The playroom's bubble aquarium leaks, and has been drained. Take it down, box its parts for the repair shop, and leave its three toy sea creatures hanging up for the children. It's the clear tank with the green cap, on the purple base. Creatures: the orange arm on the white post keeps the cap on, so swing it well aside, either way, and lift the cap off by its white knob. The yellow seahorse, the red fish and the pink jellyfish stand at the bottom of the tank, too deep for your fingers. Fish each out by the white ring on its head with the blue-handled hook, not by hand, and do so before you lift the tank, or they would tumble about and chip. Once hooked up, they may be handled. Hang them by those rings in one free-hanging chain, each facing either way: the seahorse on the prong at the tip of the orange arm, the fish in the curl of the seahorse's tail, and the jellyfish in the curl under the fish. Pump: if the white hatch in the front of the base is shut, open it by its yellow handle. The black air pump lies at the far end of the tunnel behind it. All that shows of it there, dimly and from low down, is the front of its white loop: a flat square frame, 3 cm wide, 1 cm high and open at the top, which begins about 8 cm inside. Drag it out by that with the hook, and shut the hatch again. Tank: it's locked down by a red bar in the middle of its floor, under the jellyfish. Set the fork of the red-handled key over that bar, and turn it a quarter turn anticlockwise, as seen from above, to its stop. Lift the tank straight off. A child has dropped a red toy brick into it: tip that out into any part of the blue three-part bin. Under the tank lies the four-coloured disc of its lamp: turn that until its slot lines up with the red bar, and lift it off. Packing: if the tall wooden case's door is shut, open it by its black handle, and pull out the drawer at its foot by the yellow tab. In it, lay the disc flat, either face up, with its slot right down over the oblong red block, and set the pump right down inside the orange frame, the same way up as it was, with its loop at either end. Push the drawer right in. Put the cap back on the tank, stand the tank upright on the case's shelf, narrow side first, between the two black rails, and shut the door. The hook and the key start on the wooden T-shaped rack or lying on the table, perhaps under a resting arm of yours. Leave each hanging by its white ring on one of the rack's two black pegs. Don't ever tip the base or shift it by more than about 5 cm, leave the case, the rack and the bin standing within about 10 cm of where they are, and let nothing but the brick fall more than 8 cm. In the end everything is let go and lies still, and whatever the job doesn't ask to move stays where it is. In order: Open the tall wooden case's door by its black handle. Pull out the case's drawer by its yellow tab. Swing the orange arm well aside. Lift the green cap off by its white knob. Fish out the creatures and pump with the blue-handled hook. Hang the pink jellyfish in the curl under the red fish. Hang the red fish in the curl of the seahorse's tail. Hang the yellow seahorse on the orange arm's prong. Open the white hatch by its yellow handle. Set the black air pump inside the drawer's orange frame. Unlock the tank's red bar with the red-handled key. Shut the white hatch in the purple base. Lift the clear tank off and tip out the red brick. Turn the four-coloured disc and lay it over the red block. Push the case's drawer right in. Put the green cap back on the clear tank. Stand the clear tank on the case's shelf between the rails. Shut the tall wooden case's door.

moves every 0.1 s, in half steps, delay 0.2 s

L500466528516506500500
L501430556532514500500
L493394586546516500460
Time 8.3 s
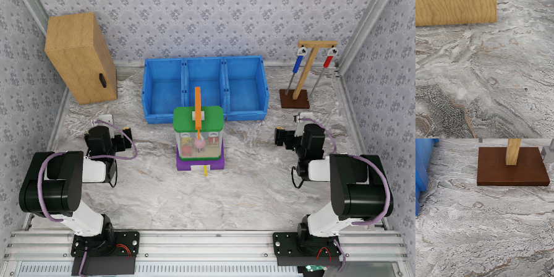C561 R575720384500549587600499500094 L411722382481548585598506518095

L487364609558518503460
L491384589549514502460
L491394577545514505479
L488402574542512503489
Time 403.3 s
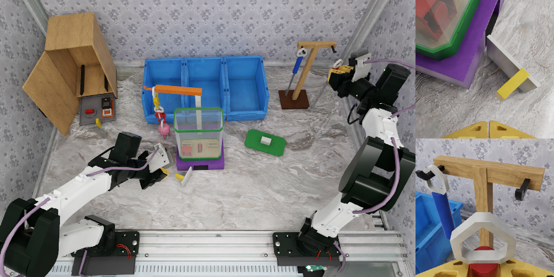C561 R595670407455522587589503545016 L465719341562574525537500407000

R510492506503504495490
R510492506503504495490
R510492506503504495490
R509490508503504495490
R510490506503504495490
R510492506503504495490
R509494505503504495490
R509494505503504495490
R509494505503504495490
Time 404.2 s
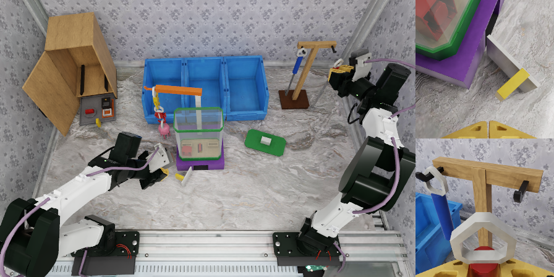C561 R595670407456522587589503545016 L465719341562574525537500407000

R509494505503504495490
R507494504503504495490
R507494504503504495490
R507494504503502495490
R507494504
R505492503
R504494505
R508494518502504497490 L503522511505496498500
R508494534500506496490 L508544523512492495500
R510496544497506496490 L512568516504488500500
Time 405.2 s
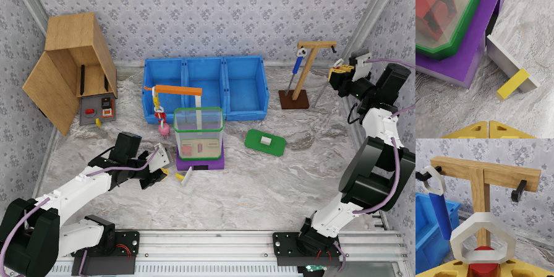C561 R596670408457522587590502544016 L465719341562574525537501407000

R505502544495506497490 L517576510496484503500
R499504538495504497490 L544542504499486502500
R498506536 L560514499504488497500
R500502521498500499490 L571492492507490495500
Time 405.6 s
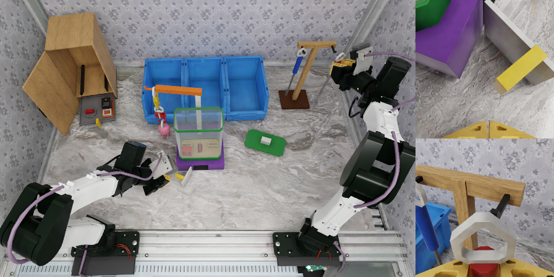C561 R598669413459522588591500542016 L466730339559577525540499408000

R501502507501498498490 L569492484506490494500
L582480493508492491500
L591470505511492485500
L573470518510490487500
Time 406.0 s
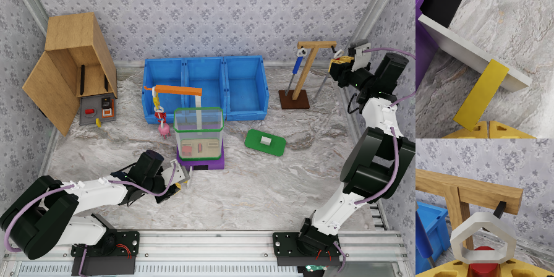C561 R597669416459523588591500542016 L476732333558578525539500408000

L581464527511492485500
L591462530511494485500
L582464530511496485500
L581466532510496487500
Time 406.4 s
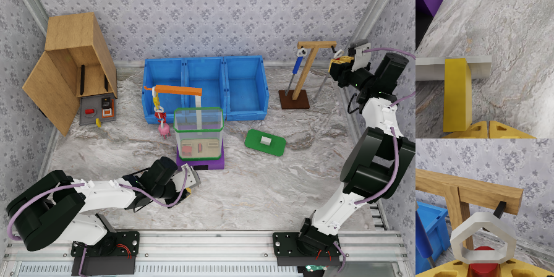C561 R597669416459523588591500542016 L484732330558577525539500408000

L573472534507496488500
L572476531506498490500
L565478532506498490500
L558478532507498492500
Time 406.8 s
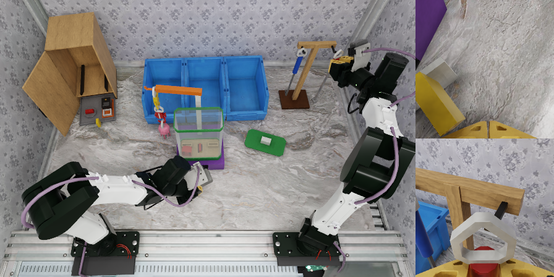C561 R597669416458523588590499543016 L493731332560576525538500408000

L551480531507496492500
L548482529507496492500
L537484523506498494500
L527490517503498495500
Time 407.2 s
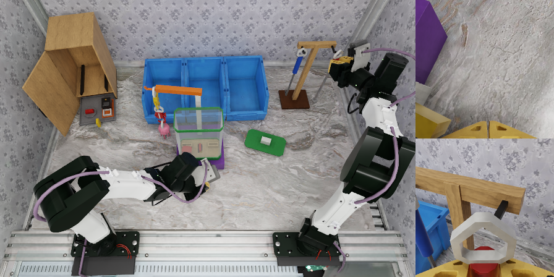C561 R597669416458523588590500543016 L499730335561575525538500407000

L518492513
L513498510501500498500
L509500508
L509500508
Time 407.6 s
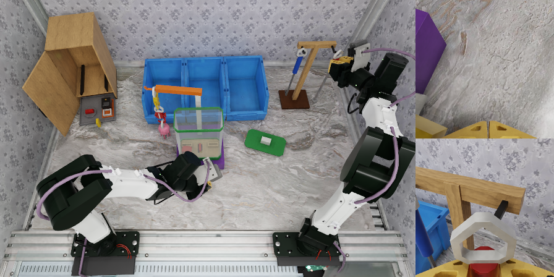C561 R597669416458523588590500543016 L500730335561575525538500407000

L509500508
L509500508
L509500508
L509498508
L509496508
L511492509
L511490509
L511490509
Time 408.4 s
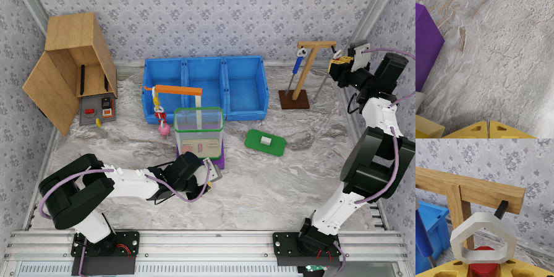C561 R597669416458523588590500543016 L500731335561576525538500407000

L511490509
L511490509
L511490509
L509490508
L508492507
L506494506
L506494506
L506494506
L506494506
L506494506
L506492506
L504492505
L504492505
L504494505
L504494505
R499504513497512501490 L504492505
R499510522493520501490 L504492505
R500510525493522501490 L504494505
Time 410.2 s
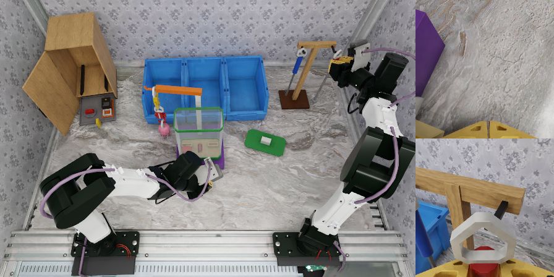C561 R597669416458523588590500543016 L501731335561575525537500407000

R502510524493526501490 L504494505
R510510524493528501490 L504492505
R512510523494528499490 L504494505
R511510522494528499490 L504494505
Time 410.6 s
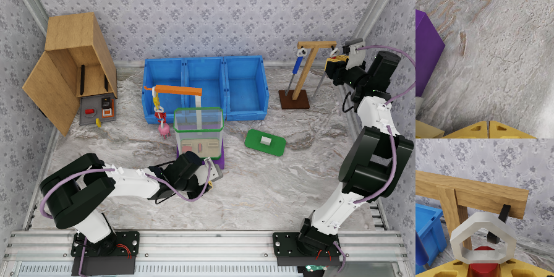C561 R596670419465526590593500537016 L501731335561575525537500407000

R511510522494530499490 L504492505
R512510520494528499490 L504494505
R514506512497522498490 L504494505
R516502504498514499490 L504494505
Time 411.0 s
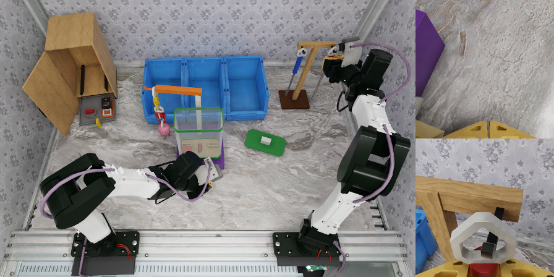C561 R596672422474529592596500527016 L501731335561575525537500407000

R515500502500510500490 L504492505
R511500501500508500490 L504492505
R511500501500506500490 L504494505
R511500501500506500490 L504494505
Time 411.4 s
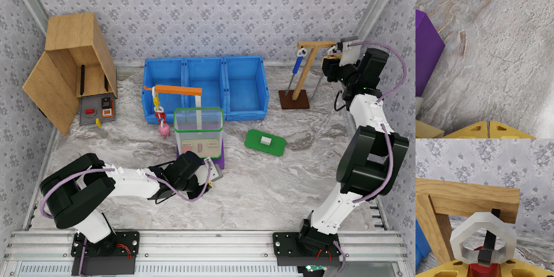C561 R596672422478530593597500523016 L501731335561575525537500407000

R511500501500506500490 L504492505
R508500502500506500490 L504492505
R508500502500506500490 L504492505
R508500502500506500490 L504492505
R508500502 L504492505
R508500502 L504494505
R506500501 L504494505
R506500501 L505494503
R506500501 L505494503
R506500501 L505494503
R504500500 L505494503
R504498500 L505494503
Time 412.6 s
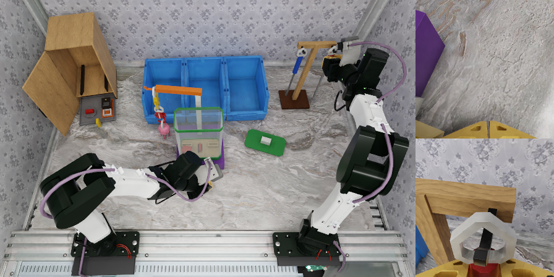C561 R596672422479530593598500522016 L501731335561575525537500407000

R504500500
R504500500 L496502500
L494504499
L494506499
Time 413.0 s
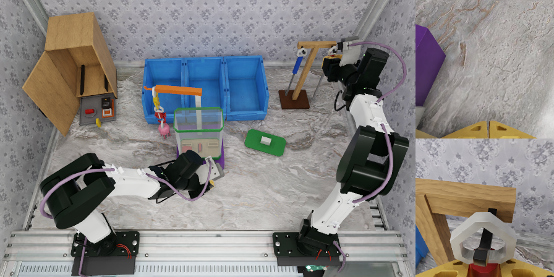C561 R596672422479530593598500522016 L502729336563574525537500407000

L494506499
L494506499
L494506499
L494506499
L494506499
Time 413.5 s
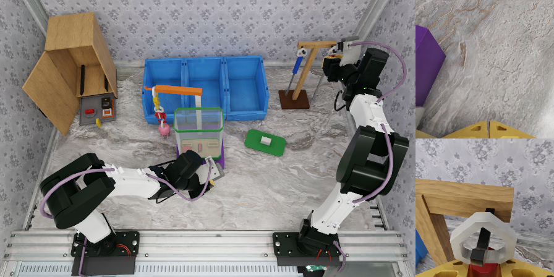C561 R597672422480531593598500521016 L502729336563574525537500407000

L494504499
R501508498498502499490 L494504499
R501516498496504500490 L494504499
R502522497496506500490 L494506499
R502528497493506501490 L494504499
R498528495493504501490 L494504499
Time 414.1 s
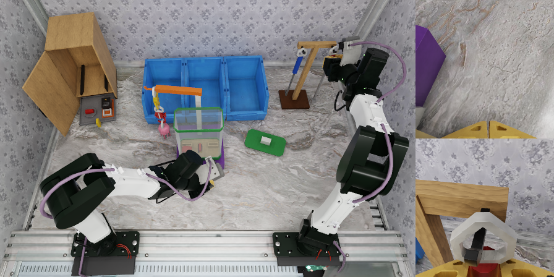C561 R598672423482531593598500519016 L502729336563574525537500407000

R495516497495500502490 L494506499
R492510498497496501490 L494504499
R492510498497496501521 L494504499
R492510498497498501521 L494504499
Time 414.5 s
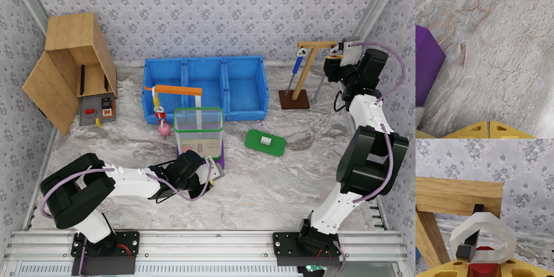C561 R598673423483531594598499518016 L502729336563574525537500407000

R495510497497498501518 L494506499
R495510497 L494506499
R495510497 L494504499
R495510497 L494504499
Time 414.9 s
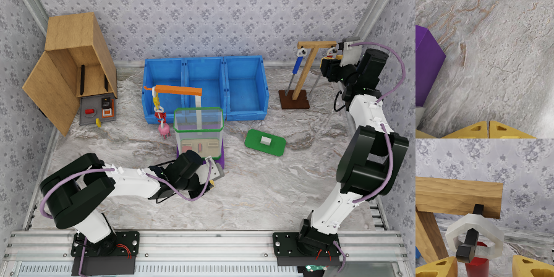C561 R598673423483531594598499518036 L502729336563574525537500407000

R495510497 L494504499
R495510497 L494504499
R495510497 L494504499
R495510497 L494506499
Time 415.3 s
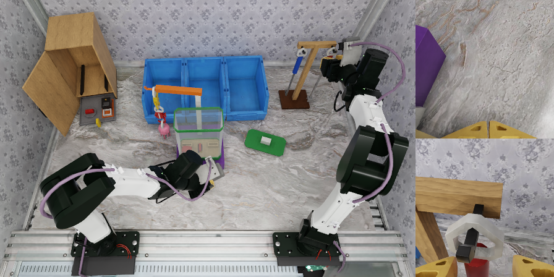C561 R598673423483531594598499518036 L502729336563574525537500407000

R495510497 L494504499
R495508497 L494504499
R496504500 L494504499
R496502500 L494506499
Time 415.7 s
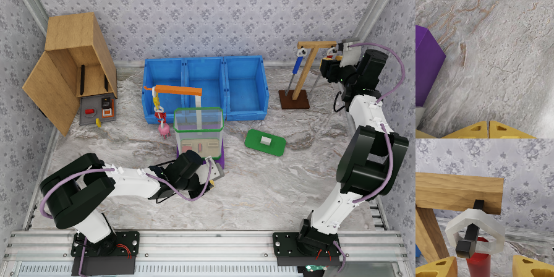C561 R598674422483532593598500518036 L502729336563574525537500407000

R496502500 L494504499
R496502500 L495504497
R496502500 L495504497
R496502500 L495504497
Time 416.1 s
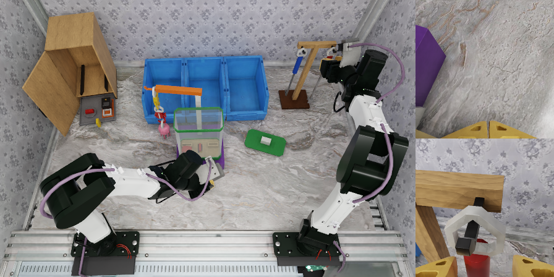C561 R598674422483532593598500518036 L502729336563574525537500407000

R496500500 L494504499
R496502500 L494504499
L494504499
L495504497
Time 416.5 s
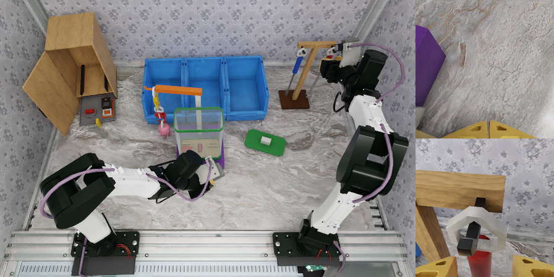C561 R598674422483532593598500518036 L502729336563574525537500407000

L495504497
L494506499
L494504499
L494504499
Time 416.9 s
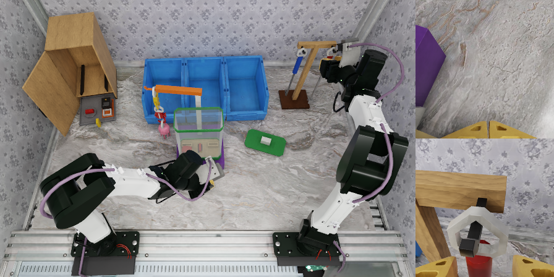C561 R598674422483532593598500518036 L502729336563574525537500407000

L495504497
L495504497
L495504497
L495504497
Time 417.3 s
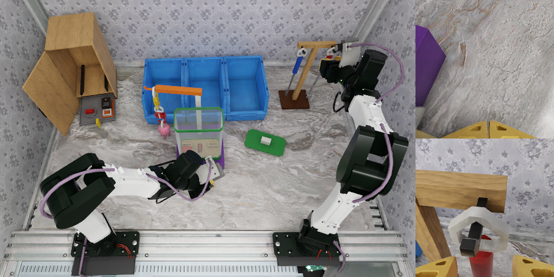C561 R598674422483532593598500518036 L502729336563574525537500407000

L495504497
L495504497
L495504497
L495504497
